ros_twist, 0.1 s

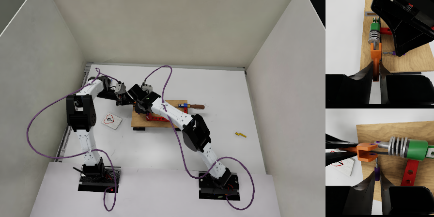R 346 132 95, 44 28 -85, 1 -95 -31, 9. L 393 172 110, -1 -97 -26, -100 0 2, 10. Camera -108 -23 984, 47 2 -88, 5 -100 0

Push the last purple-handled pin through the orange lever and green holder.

right_twist: {linear: {x: 0.000, y: 0.000, z: 0.000}, angular: {x: 0.00, y: 0.00, z: 0.00}}
right_gripper: {position: 0.000}
left_twist: {linear: {x: 0.000, y: 0.000, z: 0.000}, angular: {x: 0.02, y: 0.00, z: -0.03}}
left_gripper: {position: 0.000}
